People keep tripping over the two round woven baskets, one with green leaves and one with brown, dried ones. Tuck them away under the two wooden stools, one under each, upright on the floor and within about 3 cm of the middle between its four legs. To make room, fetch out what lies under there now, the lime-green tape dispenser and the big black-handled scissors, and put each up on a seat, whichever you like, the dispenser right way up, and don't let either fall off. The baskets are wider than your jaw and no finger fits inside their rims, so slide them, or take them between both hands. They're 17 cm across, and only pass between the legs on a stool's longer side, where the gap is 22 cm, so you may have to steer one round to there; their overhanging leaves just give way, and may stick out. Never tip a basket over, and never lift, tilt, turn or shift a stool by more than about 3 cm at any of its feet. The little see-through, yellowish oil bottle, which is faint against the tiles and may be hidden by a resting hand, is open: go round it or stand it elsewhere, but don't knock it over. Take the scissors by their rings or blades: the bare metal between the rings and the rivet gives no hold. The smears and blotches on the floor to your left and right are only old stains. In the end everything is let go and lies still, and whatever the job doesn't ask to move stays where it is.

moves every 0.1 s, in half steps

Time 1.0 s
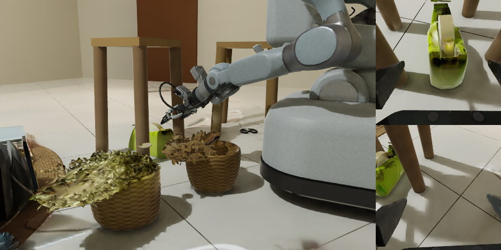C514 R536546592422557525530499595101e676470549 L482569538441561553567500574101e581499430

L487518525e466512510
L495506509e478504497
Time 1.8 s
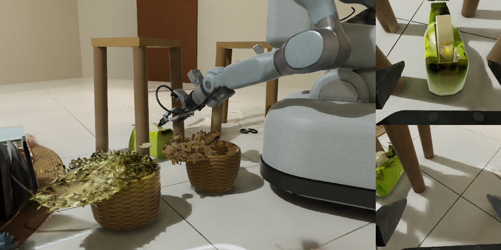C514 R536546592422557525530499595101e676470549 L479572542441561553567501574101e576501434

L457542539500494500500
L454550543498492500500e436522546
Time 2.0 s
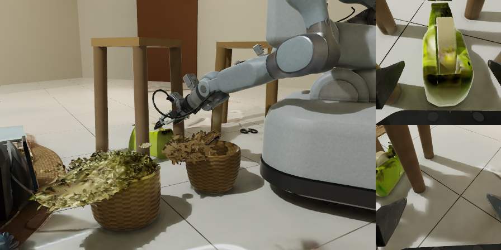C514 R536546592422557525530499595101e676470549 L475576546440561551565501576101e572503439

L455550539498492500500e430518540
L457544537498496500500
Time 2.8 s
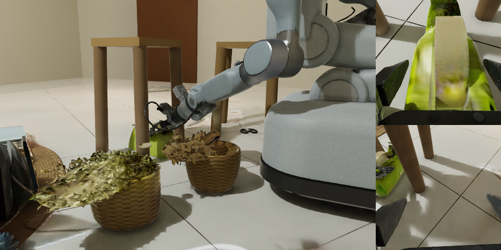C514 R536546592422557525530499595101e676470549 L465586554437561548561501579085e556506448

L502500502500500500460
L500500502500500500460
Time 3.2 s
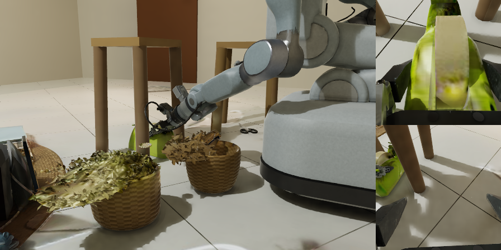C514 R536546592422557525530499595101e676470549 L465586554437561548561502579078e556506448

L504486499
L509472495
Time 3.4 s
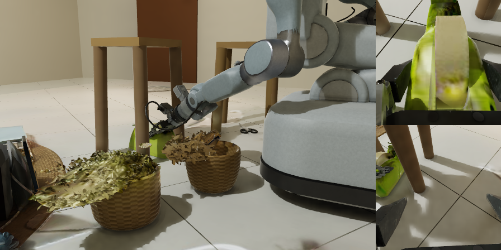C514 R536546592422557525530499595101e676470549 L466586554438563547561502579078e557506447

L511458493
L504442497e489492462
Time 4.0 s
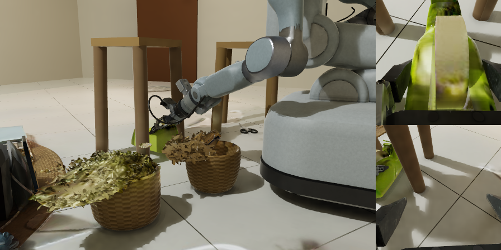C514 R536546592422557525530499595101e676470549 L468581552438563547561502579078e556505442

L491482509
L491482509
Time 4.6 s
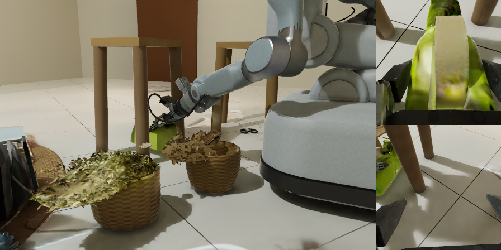C514 R536546592422557525530499595101e676470549 L468579553437562548561502579078e556505442

hold
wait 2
L520488488500506498490
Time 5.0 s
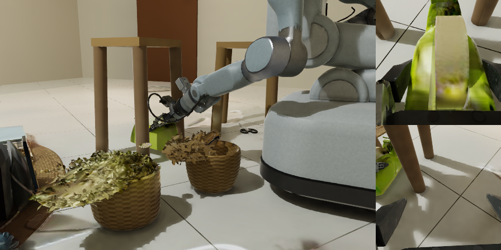C514 R536546592422557525530499595101e676470549 L468578552438562548562501578078e556504440

L541476477501514496490
L564460458501526492490
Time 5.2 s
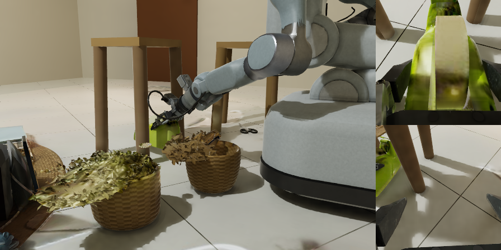C514 R536546592422557525530499595101e676470549 L472575549442563552567500574078e556502433

L577448447503532490490
L577430437503538490490
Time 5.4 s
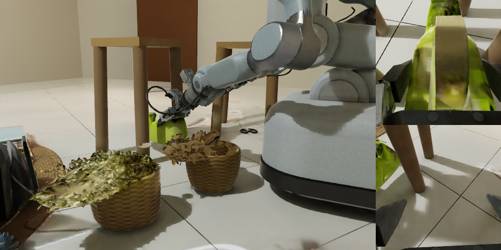C514 R536546592422557525530499595101e676470549 L480570543452564559576497565078e555497421

L575422435501544490490
L564410442501548490490
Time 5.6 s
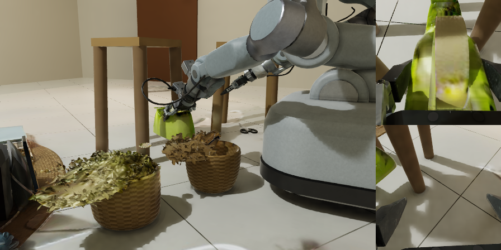C514 R536546592422557525530499595101e676470549 L487563536465566566585494552078e550488408

L559402449501550490490
L549390466501552490490
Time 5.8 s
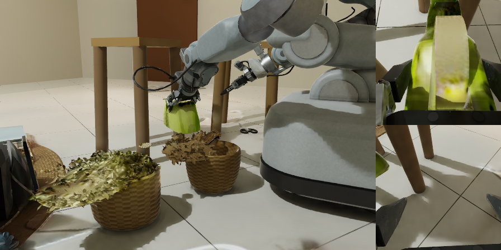C514 R536546592422557525530499595101e676470549 L493553531481567572593490535078e543478398

L543386479499552490490
L531376498503548494490
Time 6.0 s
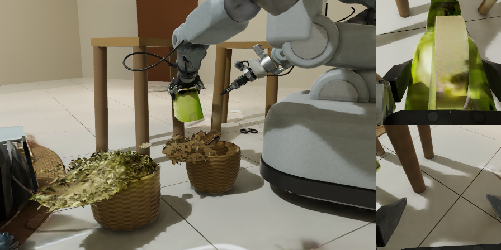C514 R536546592422557525530499595101e676470549 L498541529497567574598486517078e535470393

L525376507504546497490e419432486
L521376513504542497490e426444499
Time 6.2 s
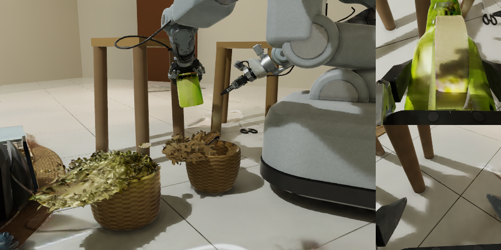C514 R536546592422557525530499595101e676470549 L500528530510566575599485500078e527464392

L516380514506538499490
L510380519508532499490
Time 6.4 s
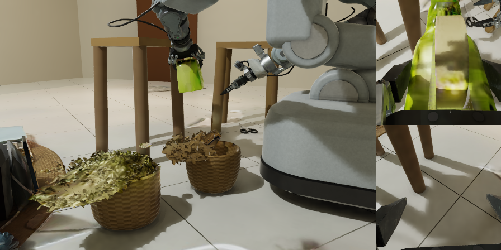C514 R536546592422557525530499595101e676470549 L502516532520564574598485486078e521460393

L508380519508530499490
L497378522512526500490
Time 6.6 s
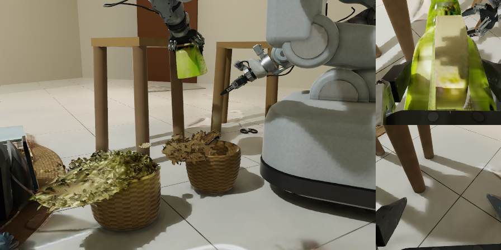C514 R536546592422557525530499595101e676470549 L503504534529561574596486475078e516459396

L491378523512524500490e444478525
L477380523512520502490e442476531
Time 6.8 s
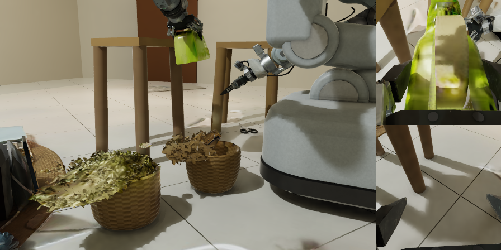C514 R536546592422557525530499595101e676470549 L502491536535558573593487466078e510457399

L465384522512516503490
L449390524514512504490
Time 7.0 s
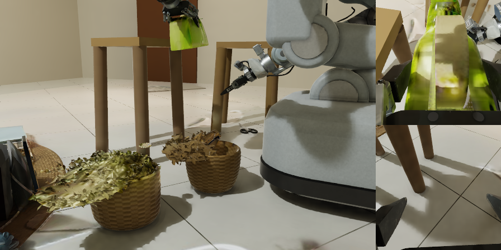C514 R536546592422557525530499595101e676470549 L499480539538556574591491459078e505456402

L438394526514510504490
L414410529509502507490e444474543
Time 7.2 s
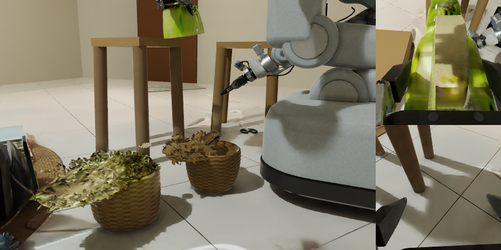C514 R536546592422557525530499595101e676470549 L493470542539554575590496456078e500455407

L401422532507496507490e444464543
L391448535501492506490
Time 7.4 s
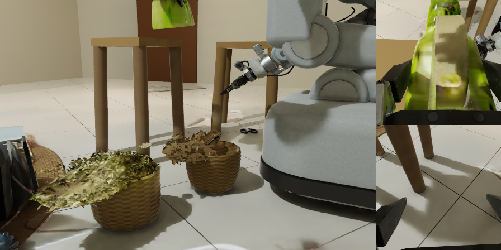C514 R536546592422557525530499595101e676470549 L483463545537554576590500457078e494452412

L384470540497490506490
L382498543494486503490
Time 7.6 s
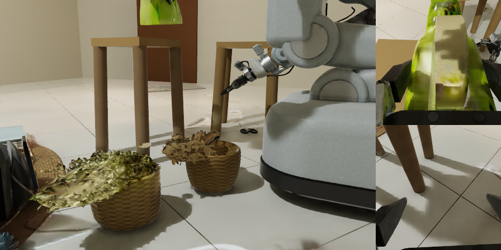C514 R536546592422557525530499595101e676470549 L472461549532556576591503459078e489450418

L384514544492484501490e457470555
L407532535492486499490e466470542
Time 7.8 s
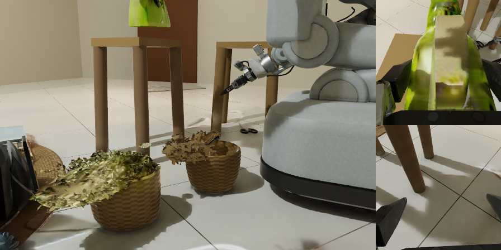C514 R536546592422557525530499595101e676470549 L461464554528559576593503464078e485448424

L426538527492488499490
L454540516494492497490
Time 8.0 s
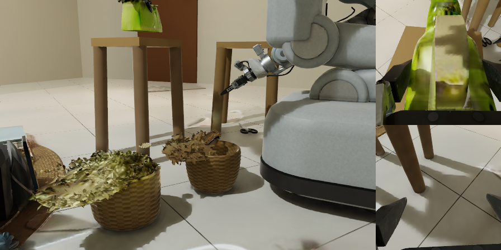C514 R536546592422557525530499595101e676470549 L456468556525561575594503466078e483446427

L470534510496494498490
L483528504
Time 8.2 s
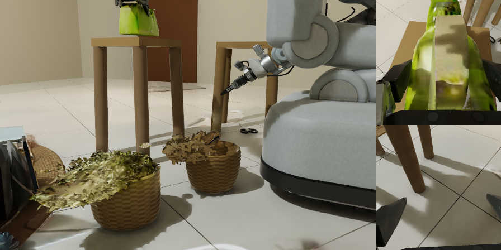C514 R536546592422557525530499595101e676470549 L453471557524562575595503468078e483447428

L492524501e499490496
L496512499e499488494
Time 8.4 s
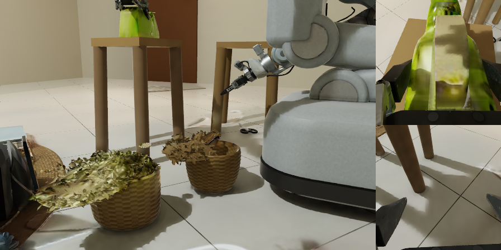C514 R536546592422557525530499595101e676470549 L454473558524562575594502467078e483446428

L493502495
L491498495
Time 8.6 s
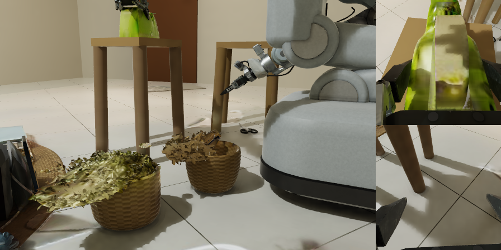C514 R536546592422557525530499595101e676470549 L453474558524562574594502467078e483446428

L492498497
L492498497
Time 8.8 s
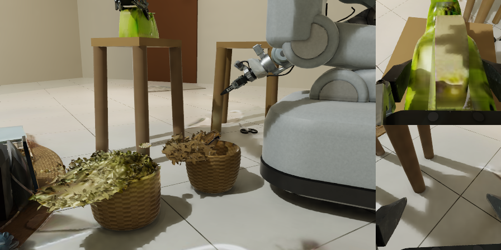C514 R536546592422557525530499595101e676470549 L453474558524562575595502468078e483446428

L494498497
hold
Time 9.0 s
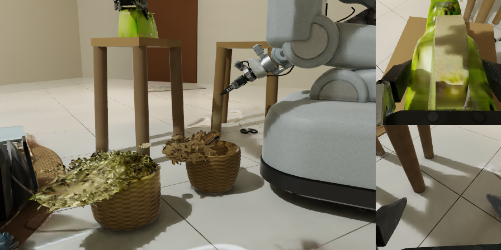C514 R536546592422557525530499595101e676470549 L453474557524562575595501468078e483446428

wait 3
R498500504e498502502
R492500513499506504500e495506505
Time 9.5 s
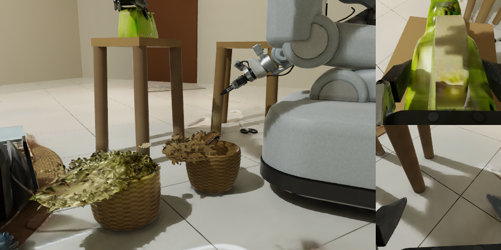C514 R535546593422557525531500595101e675471549 L452474557524562575595501468078e483446428

R486500529501514508500e491514509
R485502538501522510500e486520514
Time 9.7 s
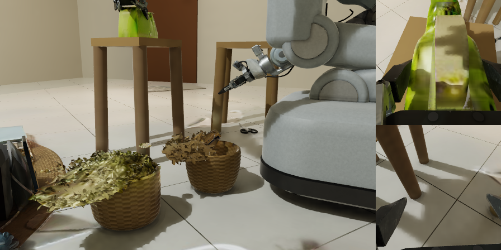C514 R534546596422554531537500593101e674472550 L452473557524562575595501468078e483446428

R484506550498528512500e481526520
R487510559498532512500e475530525
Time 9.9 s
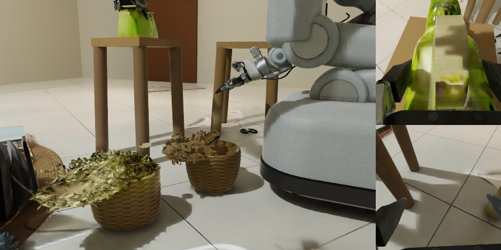C514 R533546602423551539547503588101e672475552 L452473557524562575595501468078e483446428

R495518568498538512500e472534527
R505528571497542510500e468536530
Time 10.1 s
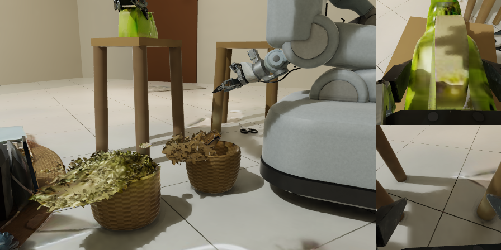C514 R533548610428548550560506580101e669479555 L452473557524562575595501468078e483446428

R519540571493546507500e464536532
R533548571491550505500e461536535
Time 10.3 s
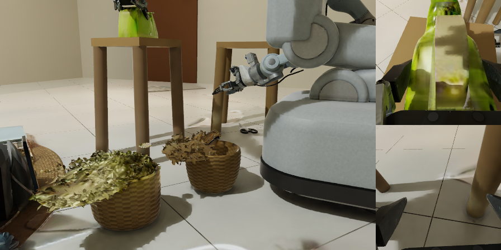C514 R536552617437548562573510567101e665482558 L452473557524562575595501468078e483446428

R546558564490552501500e459534537
R560566554490552497500e457532537
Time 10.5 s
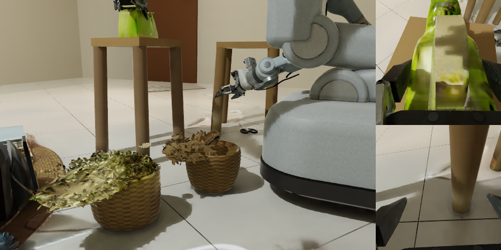C514 R543558624450550571585513551101e661486562 L452473557524562575595501468078e483446428

R569570543489552495500e457530537
R577574530487552492500e459526535
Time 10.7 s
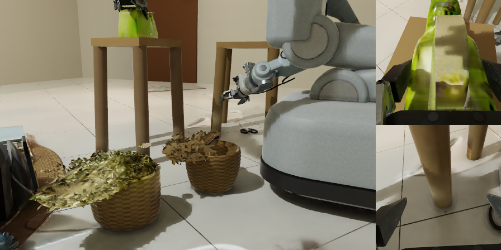C514 R551565628466555577594513532101e657488565 L452473557524562575595501468078e483446428

R580570518487548490500e460524533
R580566506487544488500e462520531
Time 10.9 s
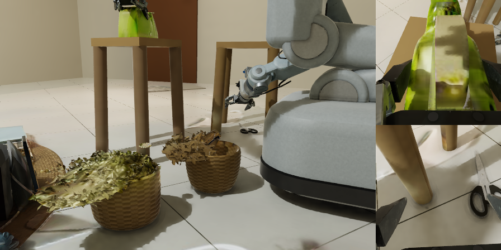C514 R560572629482560578598510514101e653491569 L452473557524562575595501468078e483446428

R577556500490540487500e466516530
R566546492490534487500e468514526
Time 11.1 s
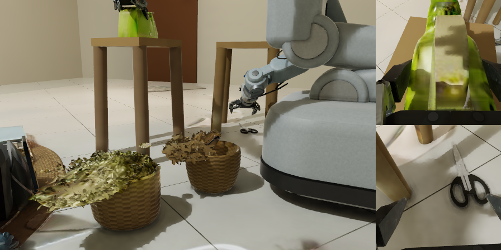C514 R568578628497563577600506499101e650492571 L452473557524562575595501468078e483446428

R554536491491528489500e475510521
R539524491495520493500e482506516
